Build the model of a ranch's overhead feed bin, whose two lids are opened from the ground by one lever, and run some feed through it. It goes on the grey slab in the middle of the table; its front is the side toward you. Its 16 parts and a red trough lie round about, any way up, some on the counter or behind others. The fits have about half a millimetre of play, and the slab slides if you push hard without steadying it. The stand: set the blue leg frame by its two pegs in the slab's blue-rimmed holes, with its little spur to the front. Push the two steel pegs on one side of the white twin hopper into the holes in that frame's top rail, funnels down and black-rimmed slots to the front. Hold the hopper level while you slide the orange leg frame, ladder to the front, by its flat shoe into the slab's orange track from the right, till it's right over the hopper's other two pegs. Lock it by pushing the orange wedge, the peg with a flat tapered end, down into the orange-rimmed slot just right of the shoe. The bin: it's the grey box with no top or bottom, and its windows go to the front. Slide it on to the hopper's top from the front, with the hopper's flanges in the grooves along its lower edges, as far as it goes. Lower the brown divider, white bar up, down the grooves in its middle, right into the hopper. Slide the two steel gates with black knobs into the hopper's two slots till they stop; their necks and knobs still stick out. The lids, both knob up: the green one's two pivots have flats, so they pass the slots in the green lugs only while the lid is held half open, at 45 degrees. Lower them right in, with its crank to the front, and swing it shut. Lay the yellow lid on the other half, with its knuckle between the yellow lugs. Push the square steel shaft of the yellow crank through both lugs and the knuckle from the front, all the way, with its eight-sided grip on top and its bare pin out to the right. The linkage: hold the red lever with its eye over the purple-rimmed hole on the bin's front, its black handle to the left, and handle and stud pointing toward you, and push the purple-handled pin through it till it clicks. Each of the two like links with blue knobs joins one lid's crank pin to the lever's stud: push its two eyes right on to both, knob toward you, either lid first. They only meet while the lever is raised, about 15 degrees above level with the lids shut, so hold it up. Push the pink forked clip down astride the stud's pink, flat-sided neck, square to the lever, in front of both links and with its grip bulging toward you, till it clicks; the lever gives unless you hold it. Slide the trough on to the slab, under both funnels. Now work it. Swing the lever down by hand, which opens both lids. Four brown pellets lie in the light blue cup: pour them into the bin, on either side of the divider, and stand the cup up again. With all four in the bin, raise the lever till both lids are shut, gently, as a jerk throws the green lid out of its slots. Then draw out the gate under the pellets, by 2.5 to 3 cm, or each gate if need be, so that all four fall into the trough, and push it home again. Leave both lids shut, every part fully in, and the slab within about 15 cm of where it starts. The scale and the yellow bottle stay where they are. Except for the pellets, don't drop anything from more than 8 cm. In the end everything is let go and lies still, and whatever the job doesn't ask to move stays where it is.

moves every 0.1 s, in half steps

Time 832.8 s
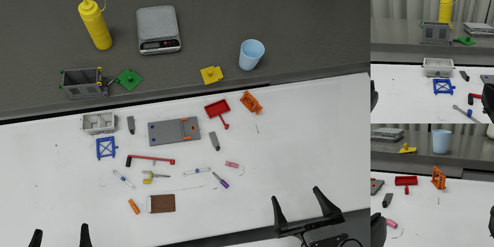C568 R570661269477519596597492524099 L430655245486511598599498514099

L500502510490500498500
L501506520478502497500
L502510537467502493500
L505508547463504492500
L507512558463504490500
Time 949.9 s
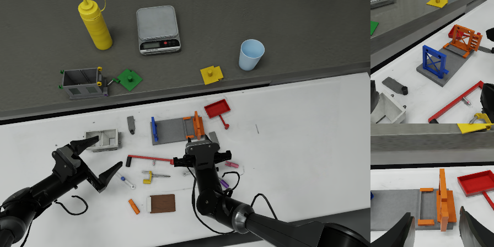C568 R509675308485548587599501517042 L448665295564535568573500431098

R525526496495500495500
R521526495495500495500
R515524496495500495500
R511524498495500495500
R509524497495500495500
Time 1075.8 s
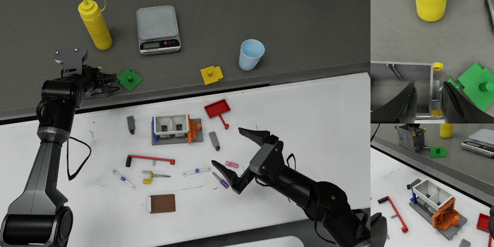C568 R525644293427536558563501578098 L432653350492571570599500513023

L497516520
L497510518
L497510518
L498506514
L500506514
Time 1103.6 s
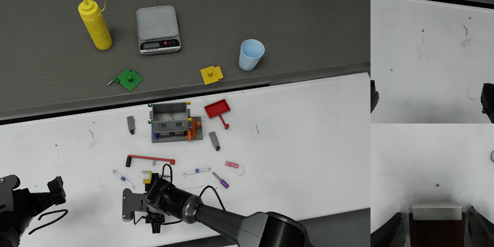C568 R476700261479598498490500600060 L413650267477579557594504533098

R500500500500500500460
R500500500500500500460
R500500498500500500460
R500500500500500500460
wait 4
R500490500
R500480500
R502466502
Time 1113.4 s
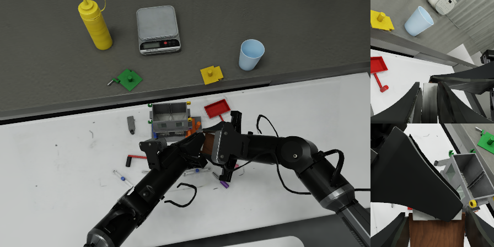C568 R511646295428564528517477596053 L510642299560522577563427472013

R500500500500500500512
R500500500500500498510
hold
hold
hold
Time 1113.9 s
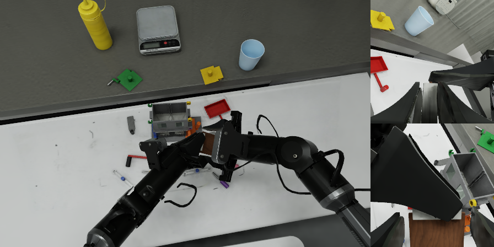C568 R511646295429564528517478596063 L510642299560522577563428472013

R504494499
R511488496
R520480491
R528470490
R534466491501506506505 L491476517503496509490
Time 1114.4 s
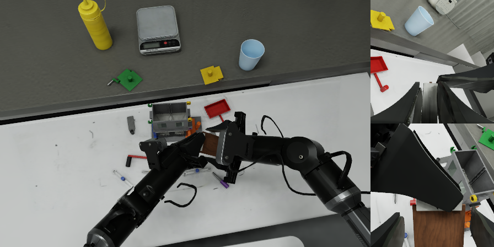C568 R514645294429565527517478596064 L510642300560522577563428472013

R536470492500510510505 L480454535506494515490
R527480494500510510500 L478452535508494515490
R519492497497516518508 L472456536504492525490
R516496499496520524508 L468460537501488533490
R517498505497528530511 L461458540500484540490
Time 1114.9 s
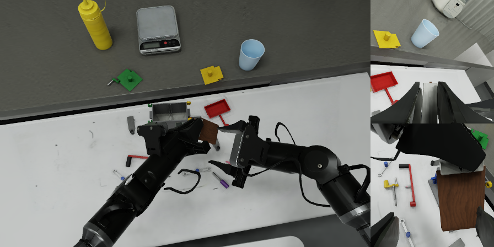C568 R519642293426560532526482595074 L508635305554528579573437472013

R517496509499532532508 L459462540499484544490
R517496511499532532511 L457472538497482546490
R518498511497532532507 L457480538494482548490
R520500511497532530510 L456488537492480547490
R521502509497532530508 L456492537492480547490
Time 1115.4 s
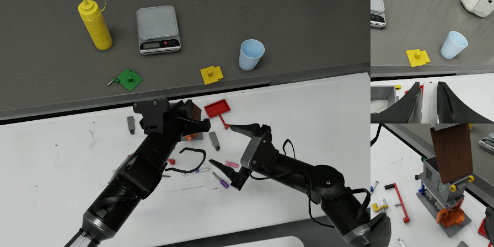C568 R523643294425544550552493585092 L501627315533544583591462484013

R519502505498526526509 L456496537493478545490
R516500503497520522505 L453496539493476543490
R507498497498508514500 L447500540491472543490
R499496496501500508500 L441504539489470543490
R493496493501494504500 L440516533490472539490
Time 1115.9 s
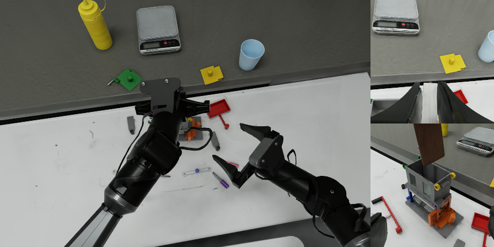C568 R526644296429537560564500576098 L496628323511555583599483498013

R491496491502494502500 L444522523491478533490
R491498491500494502500 L447520516492482525490
R491498491500492502500 L454508509495486519490
R491496491500492502500 L458502508499488516490
R491498491500494502500 L462500508502490512490
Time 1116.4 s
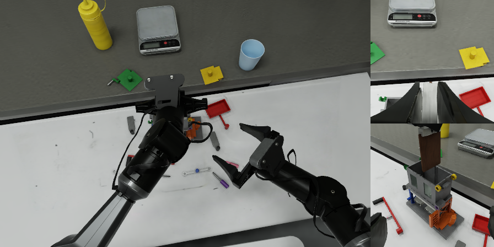C568 R526644296428537559563500577098 L492635326499561579600495505013

R493500493 L462500508504490511490
R497500495 L465498506504490511490
R496500497 L465498506505490509490
R496500497 L465502506503490509490
L466506509503492509490
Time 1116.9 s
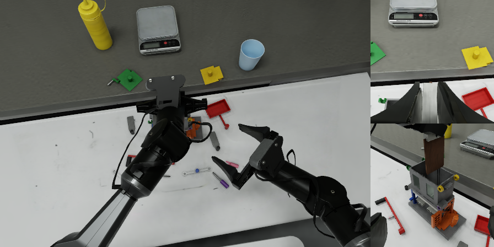C568 R526643295427536558563500578098 L492637327498561579600496506013

L465502506503492509490
L465496505503492509490
L465490503503492509490
L465488501505492509490
L465488501505492509490
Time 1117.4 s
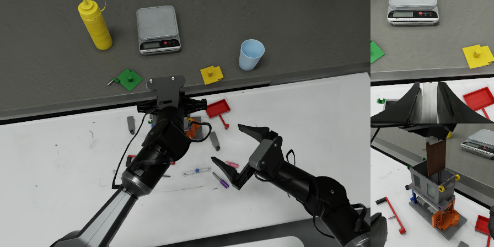C568 R525643295427536558562500578098 L492639328498561579600497506013

L465488501503490509490
L470484499503492507490
L478484498501494504490
L486488496
L492492497
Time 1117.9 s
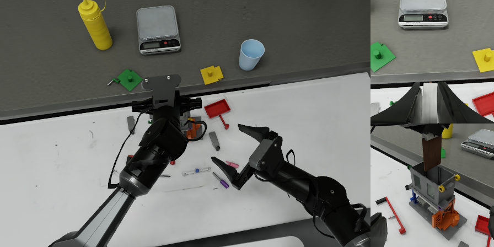C568 R525643295427536558562500578098 L488638328493560579600500509013

L496496497
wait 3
L502504500
L502506498498500500490
L502510498
L502512498
L502516500
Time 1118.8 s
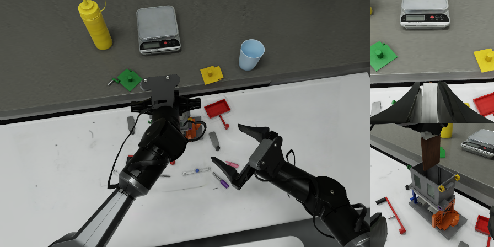C568 R525643295427536558562500578098 L488638328492561579600500510013

L504516501
L504512501
L506508501
L506506501
L506504501
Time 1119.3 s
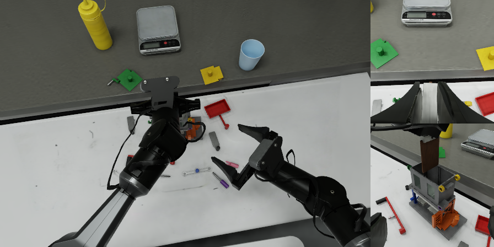C568 R525643295427536558562500578098 L487639327492561579599500510013

L506504501
L506504501
L506502501
L504502501
hold
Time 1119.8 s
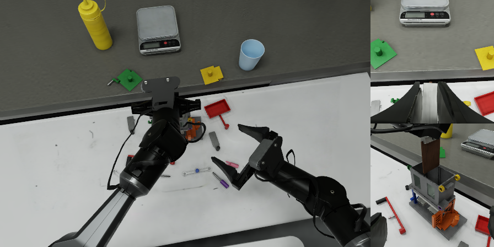C568 R525643295427536558562500578098 L488640328492561579600500509013

hold
hold
hold
L502500500
L502500498500502498490
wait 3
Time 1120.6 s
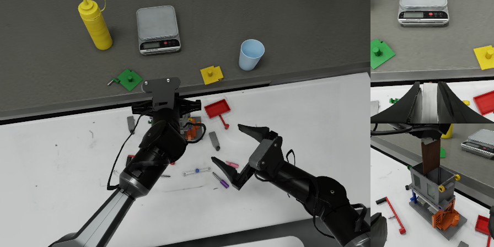C568 R525643295427536558562500578098 L488640328493561579600500509013

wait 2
L502502500
L502504500
L500506500
L500508500
L500506500
L500506500
L500504500
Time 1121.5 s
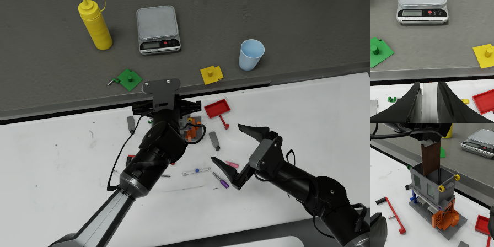C568 R525643295427536558562500578098 L488641327494561579600499508013

L500506500
L498506502
L498508502
L500512502
L500514502
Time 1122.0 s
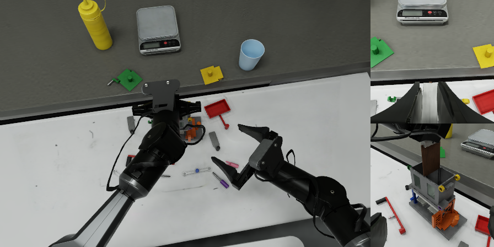C568 R525643295427536558562500578098 L488641327494560579600499508013

L500516502
L500512502
L500510502
L500506502
L500506502
L500506502
L500506502
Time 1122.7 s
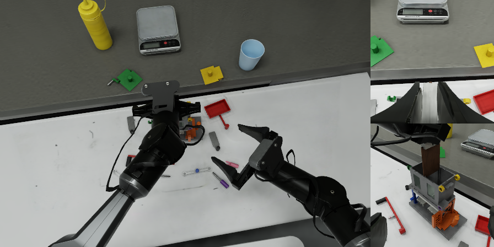C568 R525643295427536558562500578098 L488642327494560579600499509014

L500506502
L500506502
L500506502
L500504502
hold
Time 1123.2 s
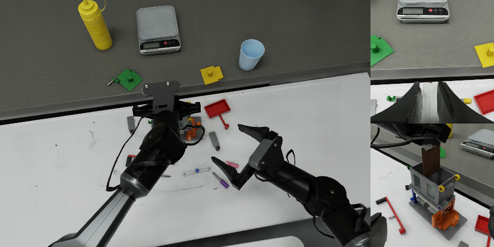C568 R525643295427536558562500578098 L488643328494561579600499509014

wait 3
L500510500
L500520500
L502530500
L500532500
L500534500
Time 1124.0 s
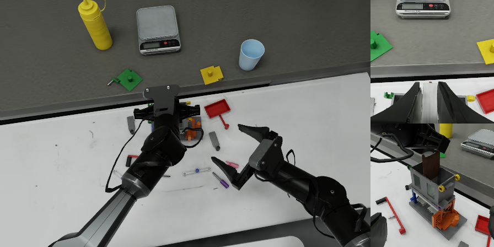C568 R525643295427536558562500578098 L488647328494561579600499509014

L500534502
L500534502
L500534500
L500534500
L500538500
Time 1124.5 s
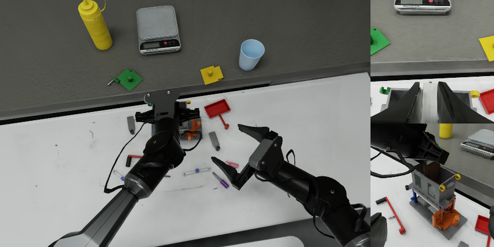C568 R525643295427536558562500578098 L488652328494559581600498508014

L500546500496500499490
L498552498494500501490
L498554498492498501490
L498546498494498499490
L496530497
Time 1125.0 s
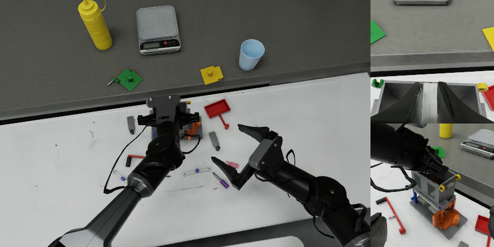C568 R525643295427536558562500578098 L488658328495560580600499508014

L496524497
L496524497
L497522495
L497522495494496499490
L497522495494496499490
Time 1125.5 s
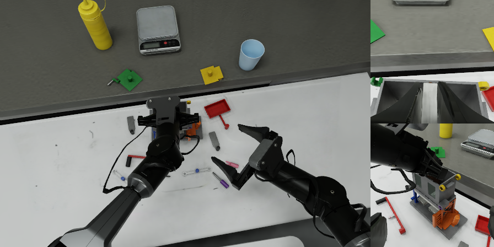C568 R525643295427536558562500578098 L488659329495559581600499507014

L497524495494496501490
L497524495494496501490
L497524495494496499490
L497522495494496499490
L497522495494496499490
L497518495
L497508495
L497502495
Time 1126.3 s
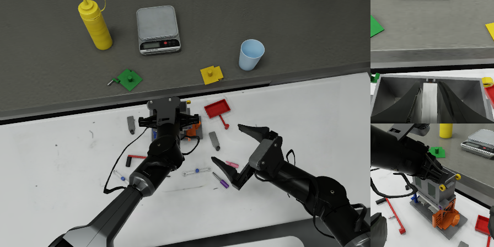C568 R525644295427536558562500578098 L488662329494560580600499508013

L497502495
L497502495
L499502496
L499502496
L496502497
hold
R526504500496508497500 L500502498500500500514
R548510502491514494500 L500502498500500500510
R566514503487522494500 L503490494500500500507
R569520501483526491500 L507468497
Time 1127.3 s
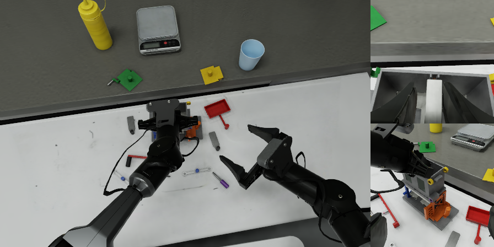C568 R532644295432540562568502573098 L487664327493563578599498510023

R565520500481528491500 L506454491
R564518504481530491500 L506438487506504501500
R563516510485530492500 L523436473504516499500
R563510514487532490500 L539442462501526494500
R558506515489530490500 L553458448500538490506
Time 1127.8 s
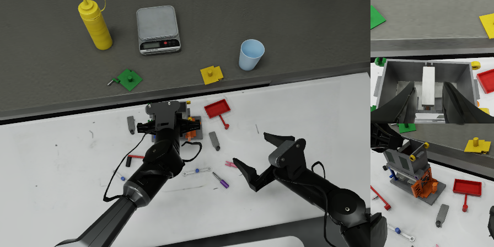C568 R541647293443551564577507564098 L489658322497565576600497507023

R558502517491532491500 L564470443500546486506
R559498522493532491500 L569478446505550483507
R557496521495532491500 L573478449507550479500
R559494524495532491500 L573488459512548478505
R561492524497534491500 L572496467514544476500
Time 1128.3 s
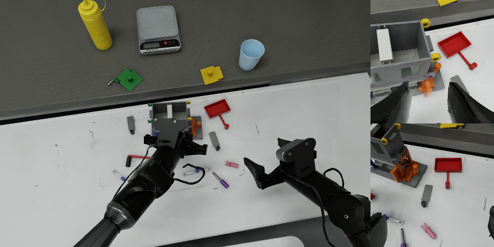C568 R549651292456563564586509549098 L499658308524568569597486480034

R565490527498536489500 L570512479518538477506
R569490527498536489500 L568520491520530477500
R574488530496538487500 L565528500524522479506
R580488531496540485500 L564536506527518484500
R588490532496540485500 L564544506530512491505
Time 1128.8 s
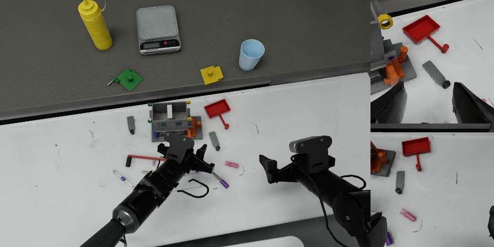C568 R563652292478575562597507525098 L511670301545562565589479459044

R592494531495540483500 L562546508533506493500
R566494531500528488500 L542522517529498495500
R558494532504522488500 L531520521530494501500
R555494533506516489500 L525516522530492505500
R555492533506514489500 L525520520531492507500
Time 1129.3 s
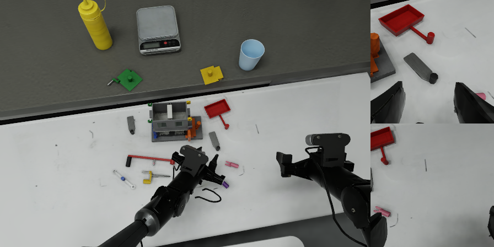C568 R574654292493581558600504506098 L520682299546557568587486453046

R546490532508510489500 L517512519525492506500
R531490531510504489500 L513506520524492504500
R521488532512502490500 L511498522522494503500
R517488531514500490500 L510494524522494503500
R515488531513498492500 L510490524520494501500
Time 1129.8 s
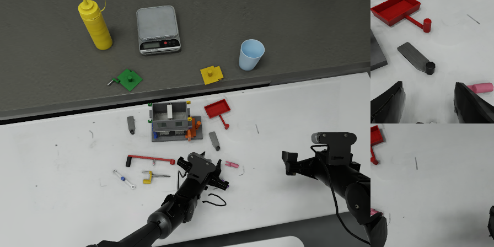C568 R577654292496582556600503503098 L522689297542557571588493453046

R513488530513498492500 L510484526520494501500
R513488530513498492500 L512480526520494499500
R509486530513500494500 L512478526522494500500
R508486524511500496500 L512478526522494500500
R505490517509500497500 L510474528521494497500
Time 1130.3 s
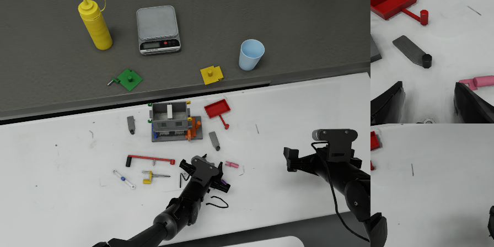C568 R579653295498580559600500503098 L524693297540557572588497453046

R503492509 L507468530519494497500
R501496504 L505464529519494495500
L503464529519494495500
L503464529519494495500
L503466529517494495500
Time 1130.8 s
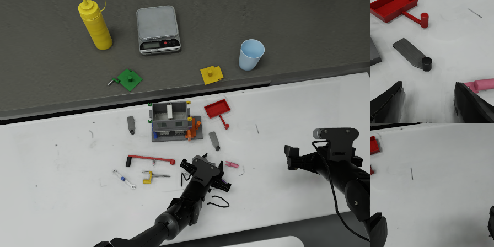C568 R579653296498579561600500503098 L524692298540554574588498453046

L502470525515494496500
L501478516511496498500
L501488508506498499500
L499494504
hold
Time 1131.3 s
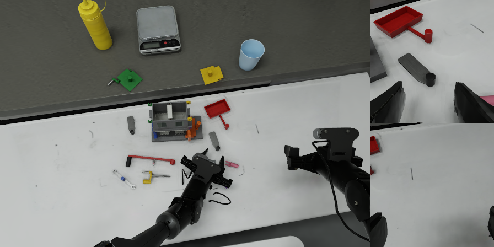C568 R579653296498579561600500503098 L524689301539550577589499455046

hold
hold
L504508513500500500487
L506518523500500500487
L509526530500500500493
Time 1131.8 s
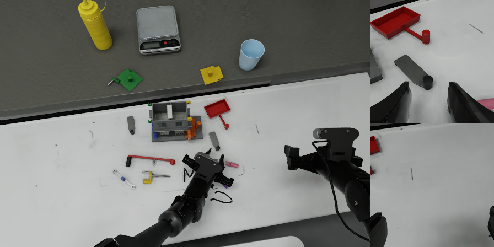C568 R579653296498579561600500503098 L526691302540550577589500454034

L507528530
L502518525
L500514522
L501510520
L501512518
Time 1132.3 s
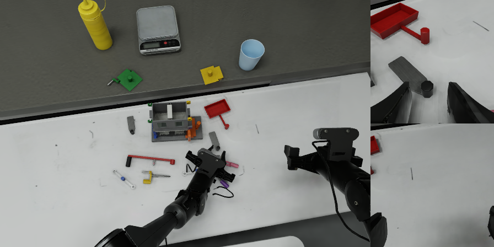C568 R579653296498579561600500503098 L528695306540549578589501454033

L498508512
L498508512
L500508512
L500506512
L498506512
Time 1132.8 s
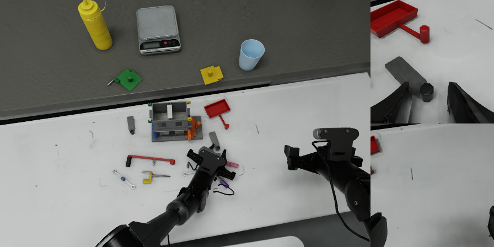C568 R579653296498579561600500503098 L529697308539549578589501454033

L498504512
L498502510
L497500508
L495498505
L493496503
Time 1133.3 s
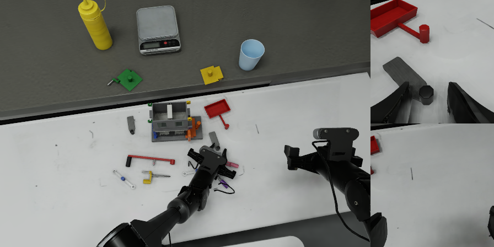C568 R579653296498579561600500503098 L529698309539549577589501454033

L493496503
L495496503
L495496503
L498494502
L500494502
L500494500
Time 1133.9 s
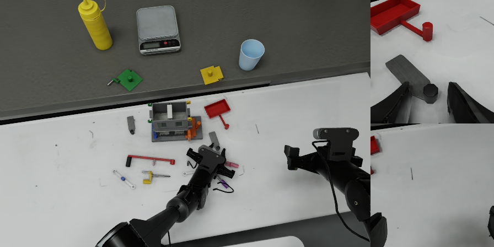C568 R579653296498579561600500503098 L529699309539550577589500455033

L500492500
L500494500
hold
hold
hold
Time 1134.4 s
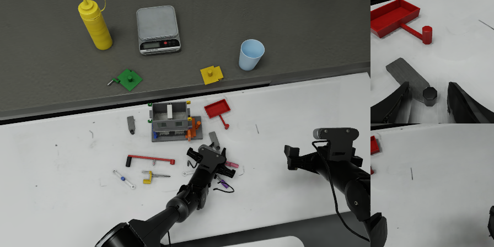C568 R579653296498579561600500503098 L529698309539550577589500455033

L500502500500500500466
L500502500500500500466
L500502500500500500482
L498502500500500500488
L500502500500500500488
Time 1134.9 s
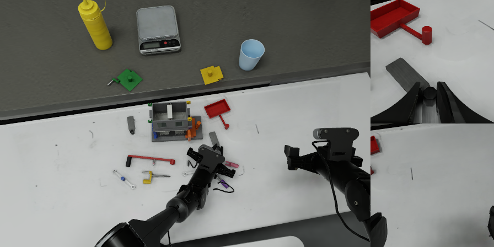C568 R579653296498579561600500503098 L529698309540550577589499455012

L500502500500500500488
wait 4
L498490500
L498480500
L499466494
L502454486
L503442456500502502490
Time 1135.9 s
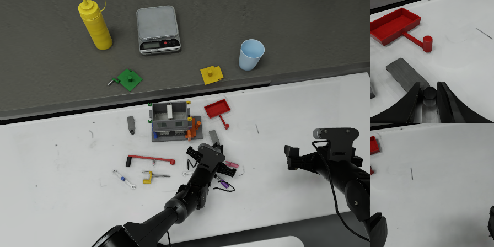C568 R579653296498579561600500503098 L528692309539549578589499455012

L503434428500506502490
L504432401500510502490
L501432393500512502490
L478444407500512502490
L459456427500510502490
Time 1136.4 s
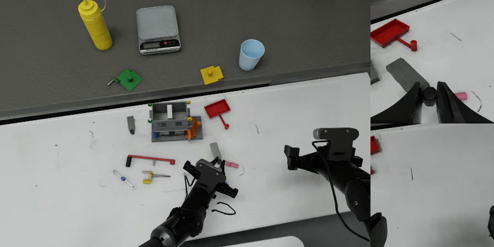C568 R579653296498579561600500503098 L526677292544549576587499451013

L456470446500508502490
L449480451500510502490
L440486456497512504490
L436490457497512504490
L431494463497510504490
